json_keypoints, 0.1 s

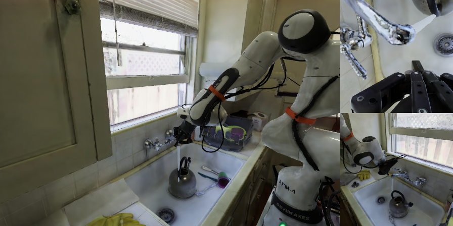R 522 -11 199, 43 16 -89, -90 2 -43, 0. Camera 0 616 614, 65 -71 -28, -73 -68 1
{"arm": {"points": [469.9, -29.5, 305.7, 530.7, -11.0, 203.4, 512.6, -10.6, 194.7]}}

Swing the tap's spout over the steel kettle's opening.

{"arm": {"points": [495.7, -29.7, 298.4, 556.0, -15.8, 195.1, 537.7, -15.0, 186.5]}}
